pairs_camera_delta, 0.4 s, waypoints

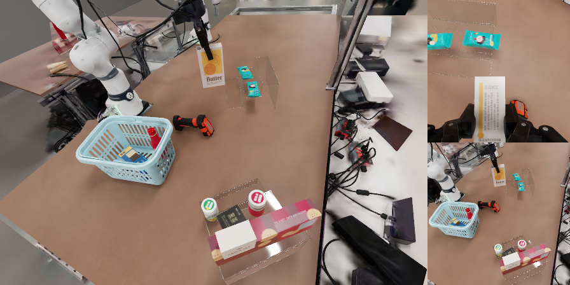R -17 -339 712, 34 61 72, 10 74 -67, 32. Camera 643, -13 -65 -75

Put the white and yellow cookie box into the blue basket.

position x=-132 y=+80 z=-67 rotation rx=-1.2 ry=-1.1 rz=-3.9 grip=-1
